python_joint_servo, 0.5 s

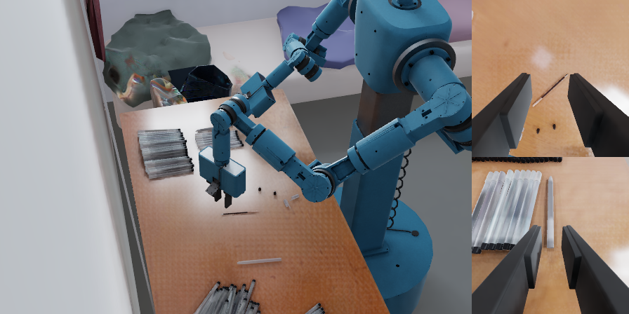R joints 117 -77 17 116 -14 -99 -109, 430 -233 44, 71 -1 -70, 0 -100 1, 19. L joints -140 -97 136 -73 -33 113 -85, 569 204 116, -1 1 -100, 57 -82 -1, 32. Camera 841 1482 1533, -17 -70 -69, -97 24 0
right.servo_j([2.037, -1.343, 0.300, 2.028, -0.248, -1.723, -1.909])
right.gripper.move(0.019)
left.servo_j([-2.451, -1.689, 2.378, -1.270, -0.570, 1.964, -1.490])
left.gripper.move(0.032)

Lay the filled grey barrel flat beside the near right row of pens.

right.servo_j([1.947, -1.393, 0.302, 2.118, -0.351, -1.814, -1.978])
right.gripper.move(0.018)
